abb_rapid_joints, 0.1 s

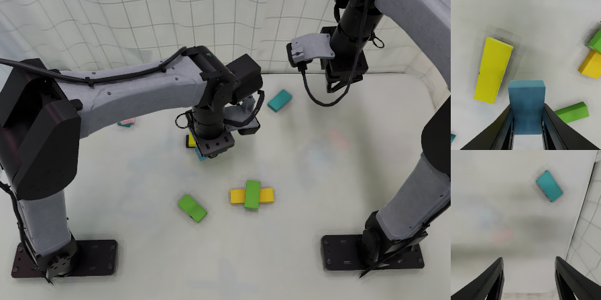R joints 14 102 95 -80 0 -80, 327 -228 177, 4 2 -100, 100 7 4, 55. L joints -53 113 86 -65 1 14, 216 18 81, -2 1 -100, -92 -38 1, 30. Camera -89 2 716, 43 -2 -90, -2 -100 1
T_ROB_R: MoveAbsJ [14.0,102.2,94.9,-80.1,-0.3,-79.9], vmax, fine, tool0;
T_ROB_R: g_MoveTo 54.9;
T_ROB_L: MoveAbsJ [-53.3,112.5,86.2,-64.7,0.6,14.4], vmax, fine, tool0;
T_ROB_L: g_MoveTo 30.3;

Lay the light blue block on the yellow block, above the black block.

T_ROB_R: MoveAbsJ [20.8,100.2,90.2,-78.0,-0.1,-85.2], vmax, fine, tool0;
T_ROB_L: MoveAbsJ [-47.5,108.9,84.8,-63.9,-0.4,31.6], vmax, fine, tool0;
T_ROB_L: g_MoveTo 0.0;
